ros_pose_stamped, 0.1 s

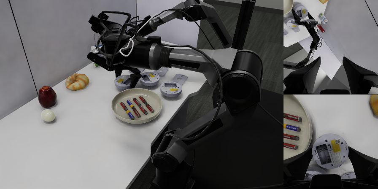R 402 -41 36, 7 27 -96, 96 -26 0, 97. L 278 163 386, 66 -74 -14, 65 47 60, 63. Camera -159 683 651, 43 -67 -60, -84 -54 -1
right_pose: {position: {x: 0.4019, y: -0.0406, z: 0.0361}, orientation: {x: -0.787, y: -0.601, z: -0.110, w: 0.086}}
right_gripper: {position: 0.0966}
left_pose: {position: {x: 0.2783, y: 0.1630, z: 0.3859}, orientation: {x: 0.511, y: 0.554, z: -0.061, w: 0.654}}
left_gripper: {position: 0.0631}

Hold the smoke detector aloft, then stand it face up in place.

right_pose: {position: {x: 0.4033, y: -0.0396, z: 0.0536}, orientation: {x: -0.787, y: -0.600, z: -0.119, w: 0.086}}
right_gripper: {position: 0.0782}
left_pose: {position: {x: 0.2770, y: 0.1632, z: 0.3883}, orientation: {x: 0.510, y: 0.554, z: -0.062, w: 0.655}}
left_gripper: {position: 0.0623}
